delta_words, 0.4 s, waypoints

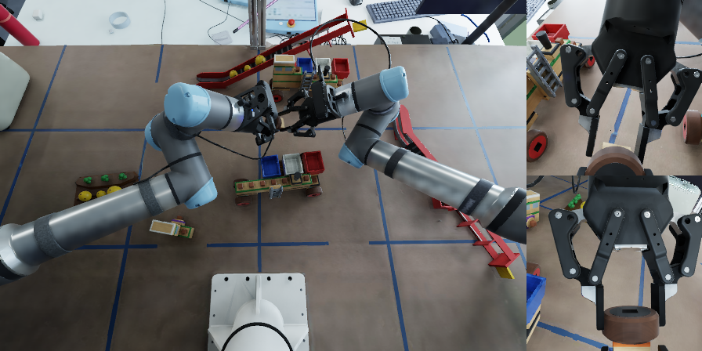R 65 583 370, -81 58 3, -18 -31 93, 46. L 32 569 357, 56 75 35, 29 22 -93, 52. Camera 699, 1 95 32, 100 -1 0

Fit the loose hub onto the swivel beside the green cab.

R left 6 down 4 near 2 cw 1 close 41 L right 0 tipaway 0 close 41
